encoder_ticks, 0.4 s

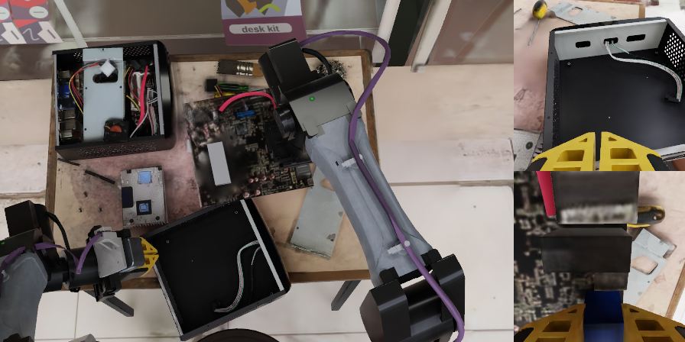R joints 26 108 101 -76 2 12, 344 -68 153, 11 2 -99, 24 -97 1, 17. L joints 23 75 29 -54 62 101, 182 151 82, 27 -84 -47, -95 -31 1, 0. Camera 54 -22 1052, 27 1 -96, 6 -100 0
2347,3281,3199,1179,2066,2181,17,2315,2904,2373,1432,2750,3202,0

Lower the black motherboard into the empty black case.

2481,3104,3012,1224,2166,2226,0,2320,2960,2350,1502,2779,3216,0
